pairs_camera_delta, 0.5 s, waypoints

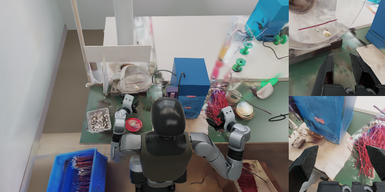R 352 104 976, -37 -32 87, 91 -33 26, 82. L -50 23 1103, 40 -50 77, 90 34 -26, 26. Camera 1060, 2 -53 -85

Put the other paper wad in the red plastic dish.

R: position x=+0 y=+0 z=+0 | L: position x=+1 y=-54 z=+48 rotation rx=+1.1 ry=-4.1 rz=-23.0 grip=+1
